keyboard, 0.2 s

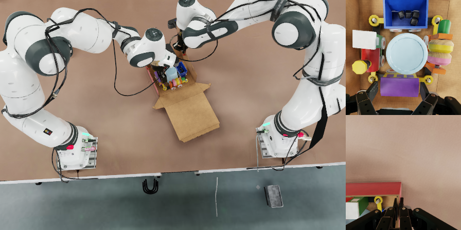R 47 1060 720, 0 100 0, 92 0 40, 6. L -88 1083 577, 0 100 0, 43 1 -90, 82. Camera 1139, -1 95 31, 100 1 0

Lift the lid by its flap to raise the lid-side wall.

R> x6 L> r2 s1 x1
